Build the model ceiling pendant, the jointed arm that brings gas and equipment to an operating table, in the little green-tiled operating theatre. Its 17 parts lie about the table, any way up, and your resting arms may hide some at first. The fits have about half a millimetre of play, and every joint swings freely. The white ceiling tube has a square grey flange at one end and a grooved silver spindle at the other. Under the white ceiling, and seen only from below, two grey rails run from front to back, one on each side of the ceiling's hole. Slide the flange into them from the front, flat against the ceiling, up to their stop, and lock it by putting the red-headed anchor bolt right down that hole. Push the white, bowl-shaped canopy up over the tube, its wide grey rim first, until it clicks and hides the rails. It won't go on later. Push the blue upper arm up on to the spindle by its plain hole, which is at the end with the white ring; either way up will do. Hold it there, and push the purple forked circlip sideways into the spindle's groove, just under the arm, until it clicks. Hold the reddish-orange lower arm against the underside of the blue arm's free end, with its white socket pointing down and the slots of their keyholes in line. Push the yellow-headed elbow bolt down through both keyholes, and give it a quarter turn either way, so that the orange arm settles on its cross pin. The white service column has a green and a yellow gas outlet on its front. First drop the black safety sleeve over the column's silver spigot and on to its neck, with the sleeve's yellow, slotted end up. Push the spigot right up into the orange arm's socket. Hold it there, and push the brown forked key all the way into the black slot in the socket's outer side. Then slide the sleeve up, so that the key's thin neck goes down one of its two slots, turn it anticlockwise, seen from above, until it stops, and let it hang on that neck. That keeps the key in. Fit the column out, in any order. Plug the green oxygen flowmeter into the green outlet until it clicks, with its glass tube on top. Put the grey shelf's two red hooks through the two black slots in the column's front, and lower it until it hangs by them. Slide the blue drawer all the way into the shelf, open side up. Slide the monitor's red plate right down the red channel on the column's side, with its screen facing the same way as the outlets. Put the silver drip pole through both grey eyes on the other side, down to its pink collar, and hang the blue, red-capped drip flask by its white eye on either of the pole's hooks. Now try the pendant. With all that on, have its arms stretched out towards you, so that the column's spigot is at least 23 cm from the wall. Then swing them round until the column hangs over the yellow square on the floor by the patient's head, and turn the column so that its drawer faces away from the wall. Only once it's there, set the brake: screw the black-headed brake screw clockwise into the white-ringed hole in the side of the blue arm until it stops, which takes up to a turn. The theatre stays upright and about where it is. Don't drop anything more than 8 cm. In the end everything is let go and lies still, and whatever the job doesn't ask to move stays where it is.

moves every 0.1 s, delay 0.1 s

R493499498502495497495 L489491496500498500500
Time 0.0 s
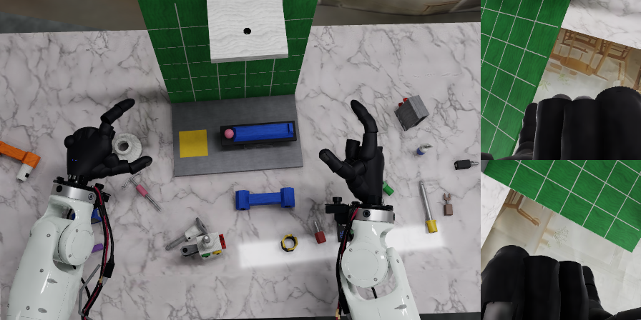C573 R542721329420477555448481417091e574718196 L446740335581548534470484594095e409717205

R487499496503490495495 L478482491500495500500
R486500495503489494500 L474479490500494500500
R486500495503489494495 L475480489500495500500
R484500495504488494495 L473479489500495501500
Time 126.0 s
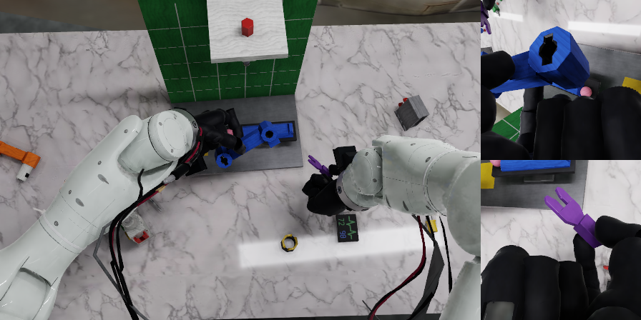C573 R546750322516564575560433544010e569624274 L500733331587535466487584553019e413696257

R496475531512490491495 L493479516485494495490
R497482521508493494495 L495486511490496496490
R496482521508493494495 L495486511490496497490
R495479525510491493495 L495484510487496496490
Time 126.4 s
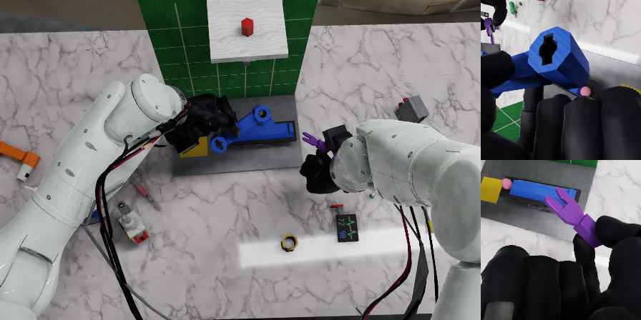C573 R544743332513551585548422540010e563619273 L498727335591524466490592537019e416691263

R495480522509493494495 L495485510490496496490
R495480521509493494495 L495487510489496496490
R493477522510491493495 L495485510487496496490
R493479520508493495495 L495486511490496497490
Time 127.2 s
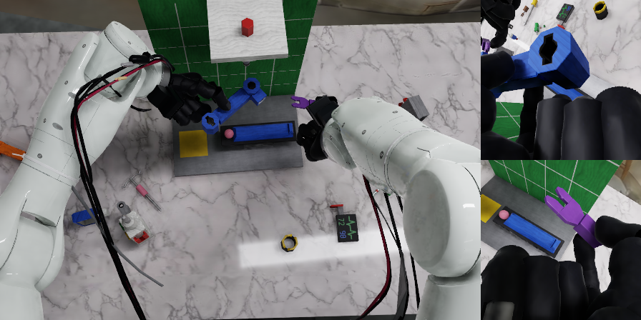C573 R538725348499526596526407526010e553612270 L493715342596503472498600505019e422678272

R485468523512489492495 L497478517492497497490
R483466523513489492495 L498484512495498498490
R486470519511491493495e491491494 L499493506
R489476514508493494495e495493495
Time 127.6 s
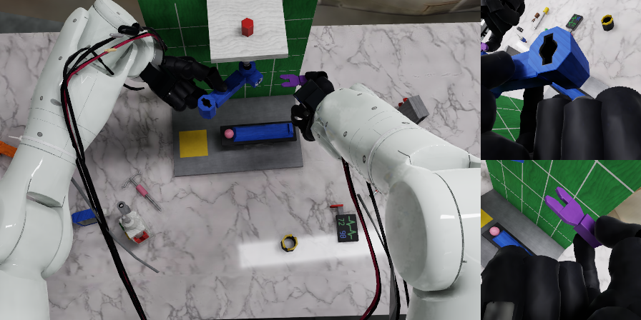C573 R533713356486511598513402513010e548609268 L492710346597499475501600498019e426672275

R491485508505496497495
R492488507504497498495
R492488507504496498495
R492487507504496497495
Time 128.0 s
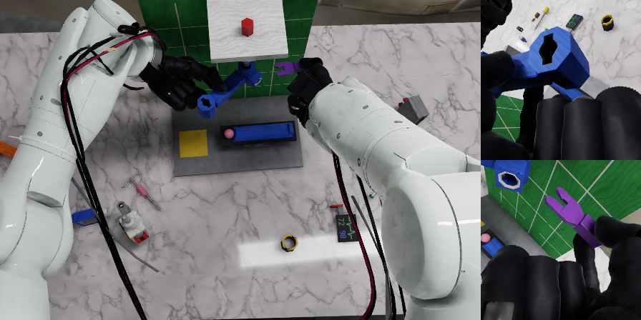C573 R530708359481505598508401507010e547607267 L492710346597499475501600498019e426672275

R493489506504497498495 Le498494501
R495492505503497498495 Le498494501
R495493504502498498495 L496503501
R496493505502498499495
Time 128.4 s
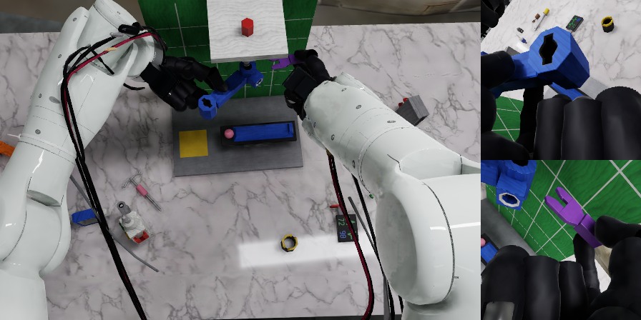C573 R528704361477502597505400503010e545606266 L492710347597499475500600498019e425671275

R496493505502498499495
R496493504502498499495
R497495502
R498498502
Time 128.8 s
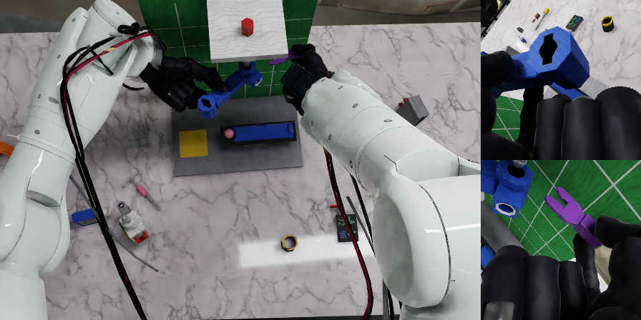C573 R527702362475500597504400501010e545606266 L492710346597498475501600498019e425671275

hold
hold
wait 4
Le496486503
Le493472505
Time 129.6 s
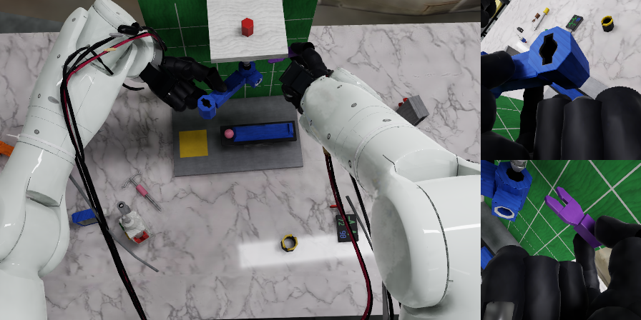C573 R526702363475499597504400500010e544606266 L494709346597495475504600497019e425669276

L494505501501501504490e495464506
L493505502501500505490e499470504
L489506508503499506490
L487503512506498505490
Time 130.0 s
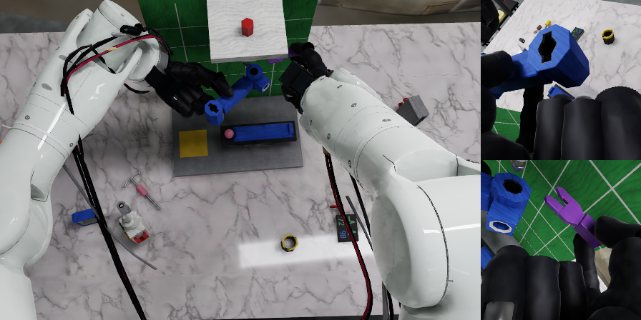C573 R526702363475499597504400500010e544606266 L495710343596495472504600493019e423662277

L490499512505498503490
L494497508503498502490
L496500504
L498501501
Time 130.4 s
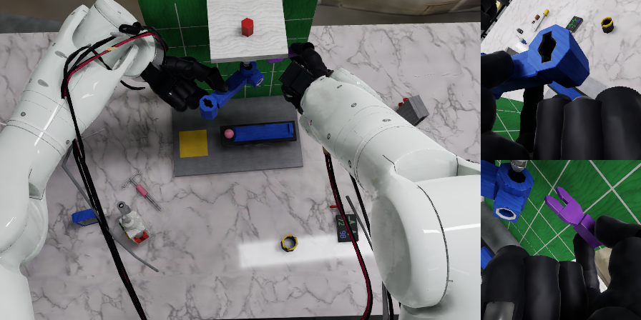C573 R526702363475500597504400500010e544606266 L493710346597499474501600498019e423660277

L498502501
hold
hold
hold
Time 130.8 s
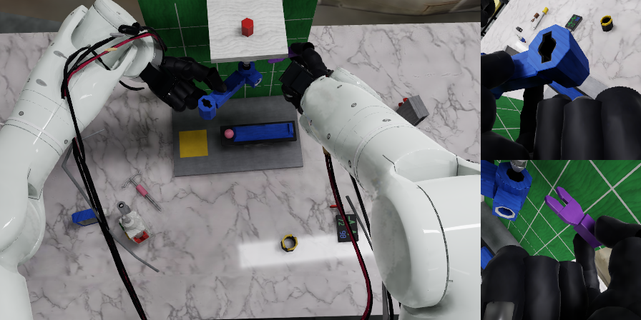C573 R526702363475500597504400500010e544606266 L492710346597499474500600498019e423659277

hold
hold
L500498500500502499490
L499496501500503498490
L498494502
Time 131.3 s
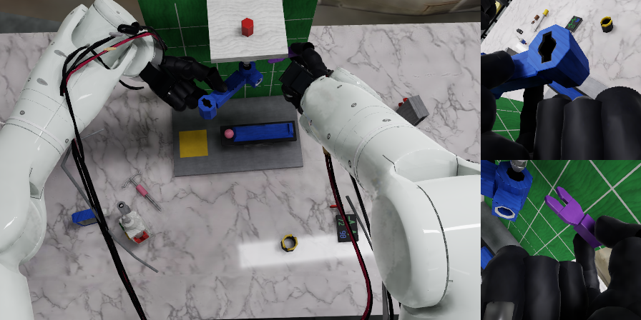C573 R526702363475500597504400500010e544606266 L493709346596497472502600498019e423659277

L498493501
L499492500
L499492500
L500485500
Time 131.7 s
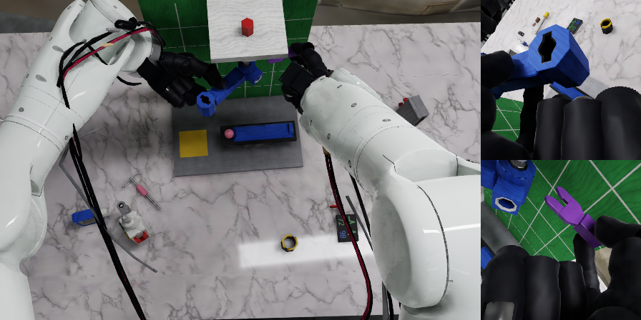C573 R526702363475500597504400500010e544606266 L492706346596498472502600498019e424657277

L500479500
L499476501
L499479501
L499485500e498485500
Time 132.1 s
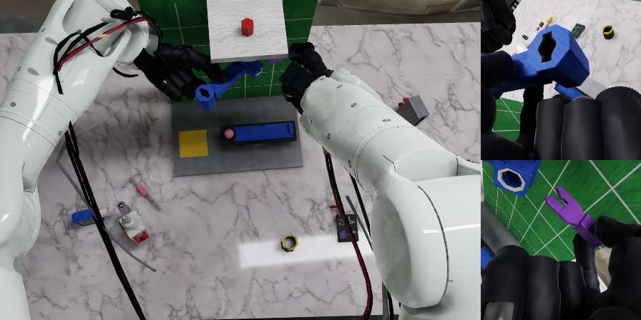C573 R526702363475500597504400501010e544606266 L492698347596497472502600498019e423653277

R495499499500500499495 L499493500e499488500
R492499498 L498498500
R490498498500500499495 L499499500
R492499498499500499495
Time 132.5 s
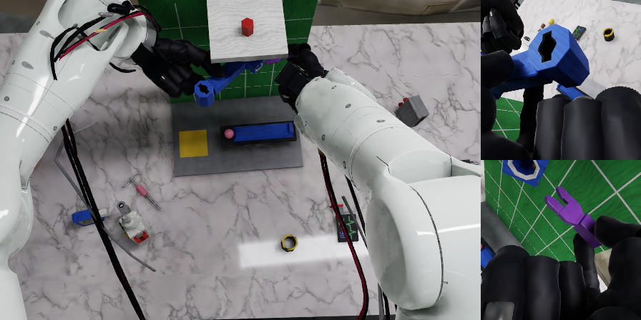C573 R524702362475500597503400501010e543606265 L492696346596498472502600498019e423650277

R491499498 L500499500
R491498499499500499495 L500498500
R494498500 L500497500
R497497501 L500496500
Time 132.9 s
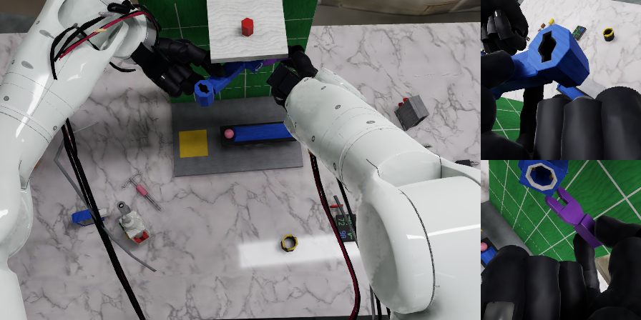C573 R522702362475502597501400503010e541605265 L492696347596498472502600498019e423650277

L500497500e500492500
L500498500e500493500
hold
hold
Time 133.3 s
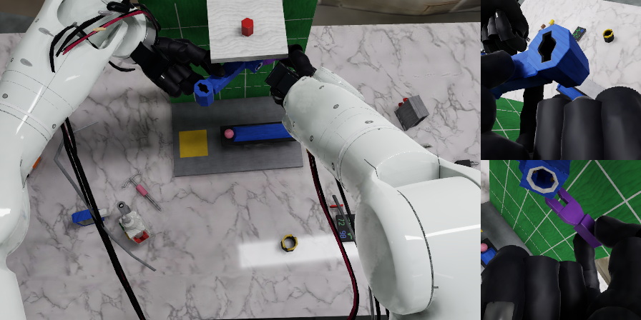C573 R521702362475502597501400503010e541605265 L492695346596498472502600498019e423648277

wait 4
R499500500
hold
R495501499
R492501498
R493500498
R496499499
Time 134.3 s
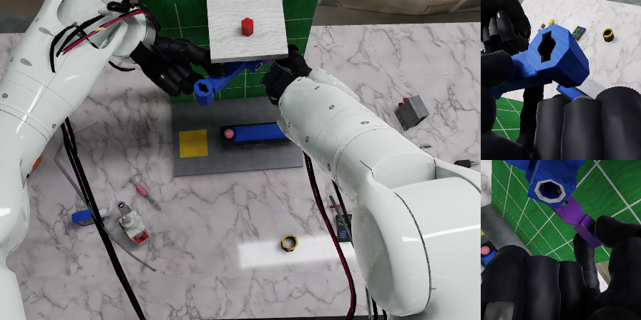C573 R519701361475502597501400503010e540605265 L492695347596498472502600498019e423648277

R496499499
R495499498
R495500498
R495500499
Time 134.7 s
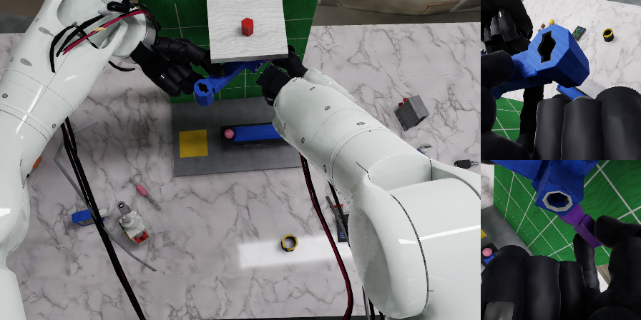C573 R518701361475502597501400503010e539605264 L492695347596498472502600498019e423648277

R495500499
R496500499
R496500499
R497500499
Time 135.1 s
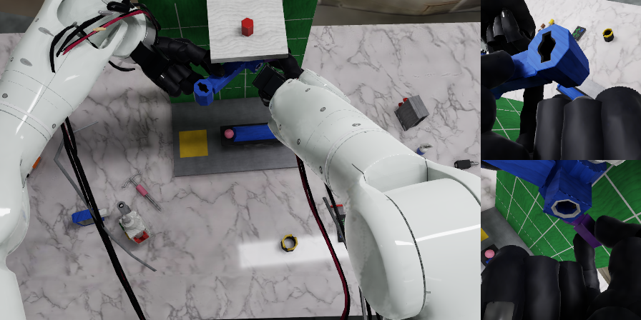C573 R516701360475502597501400503010e539605264 L492695347596498472502600498019e423648277

R498499500
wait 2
R497500500
R495500500
R494500500
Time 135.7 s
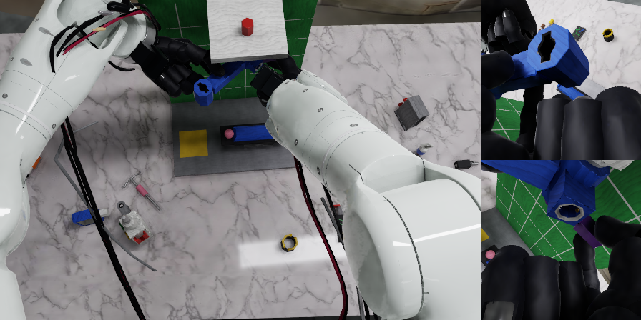C573 R515701360475502597501400503010e538605264 L492695347596498472502600498019e423648277

R494501500
R497500500
hold
hold
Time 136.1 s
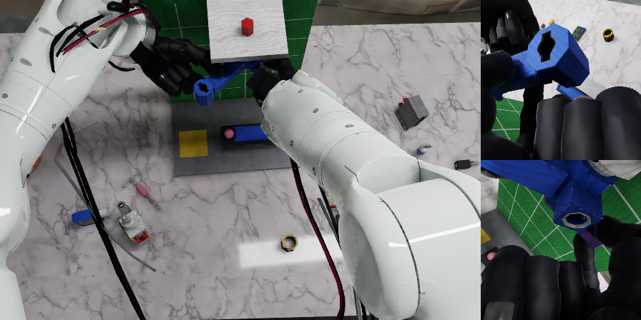C573 R514701360475502597501400503010e538605264 L492695347596498472502600498019e423648277

hold
hold
R499500500500501500522
R499500500500500500522
R499500500500500500513
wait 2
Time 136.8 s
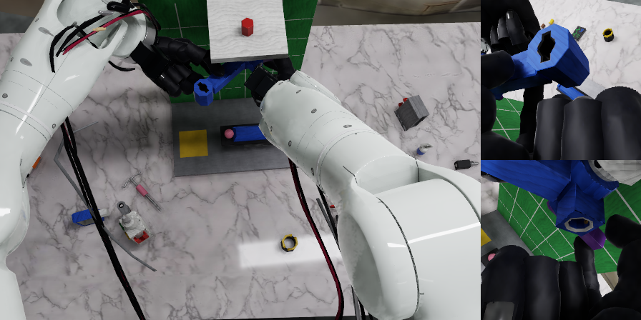C573 R513701360476502597501400503023e537605264 L492695347596498472502600498019e423648277

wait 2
R502500494
R504500487
R504500483
R503500484
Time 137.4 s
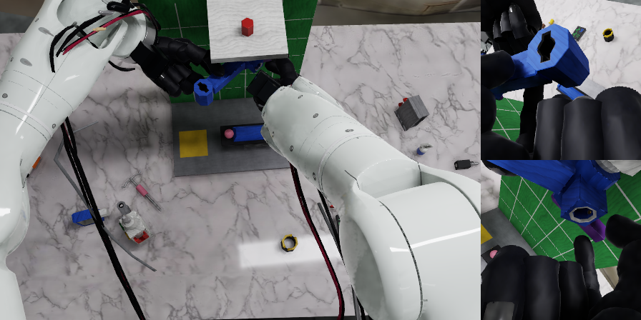C573 R515701356476502597501400502023e538603262 L492695347596498472502600498019e423648277

R501500487
R501500490
R501500491e507496498
R501500492e508496498
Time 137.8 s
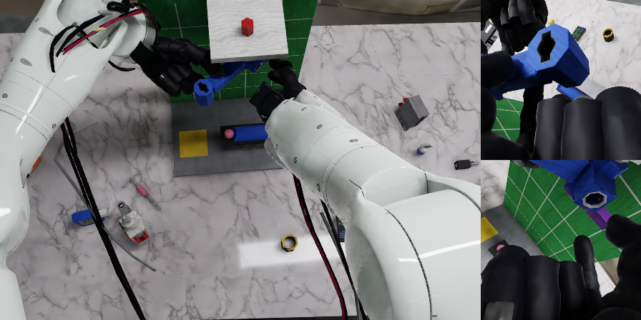C573 R516701352476502597501400502023e539601261 L492695347596498472502600498019e423648277

R500500491
R500500491
R500500494
R500500497
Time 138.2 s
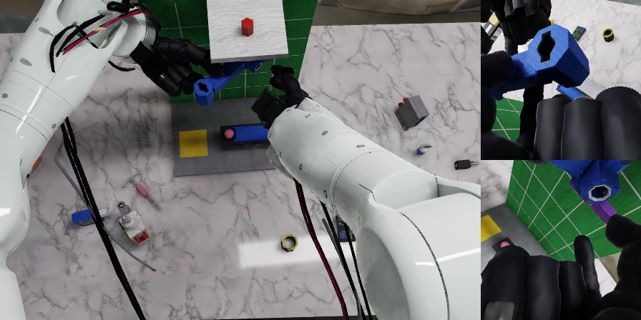C573 R517701349476502597501400503023e540600260 L492695347596498472502600498019e423648277

hold
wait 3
L500500500500500500522
L500500500500500500522
L500500500500500500517
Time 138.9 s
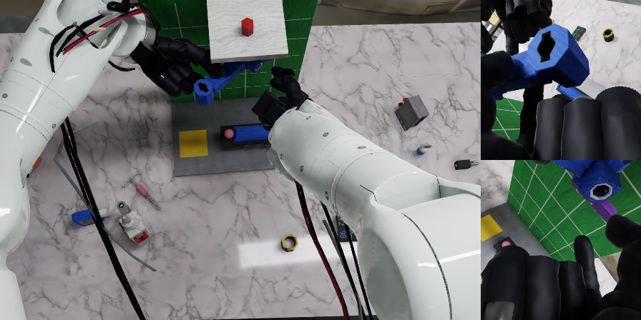C573 R516701349476502597501400503023e540600260 L492694347596497472503600498031e423648277

L498504500
L498505500
L498505500
L499504499
L492505500
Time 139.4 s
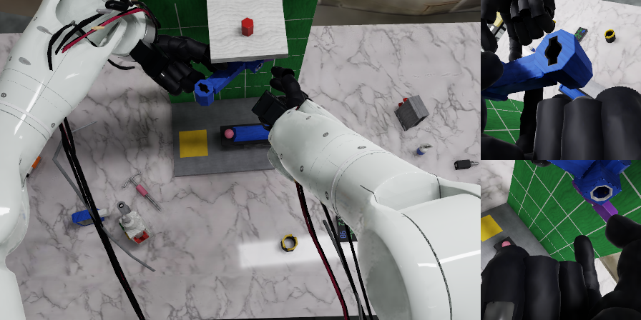C573 R516701349476502597501400503023e540600260 L492694347596497472503600498032e423648277

L486506501
L482506502
L484505501
L486504501
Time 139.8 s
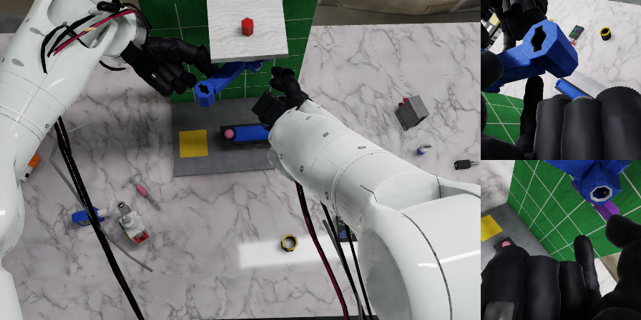C573 R516701349476502597501400503023e540600260 L487696347596497472502600498032e421648277

L489504501
L491504501
L491504501
L491503501
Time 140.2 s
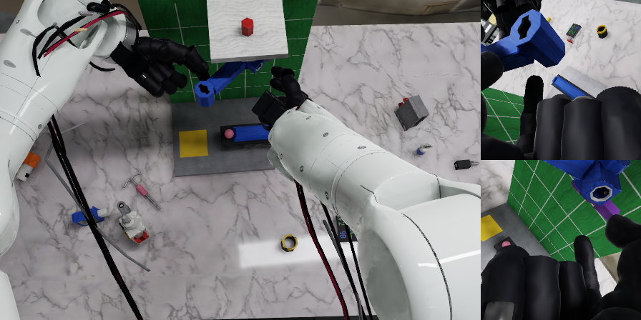C573 R516701349476502597501400503023e540600260 L484696347596497472502600498033e420649277

L491503501
L493503501
L496503500e500495500
L498502500e500495500
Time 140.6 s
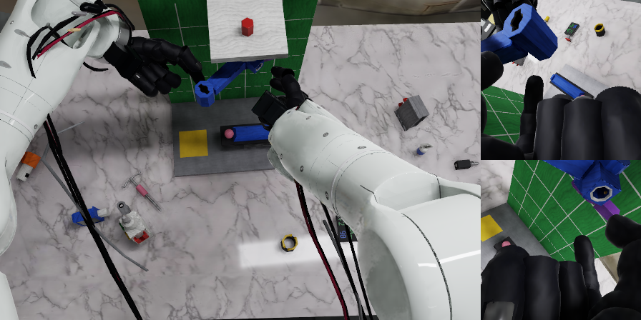C573 R516701349476502597501400503023e540600260 L482697347596496472504600498033e420648276

L498502500
hold
hold
hold
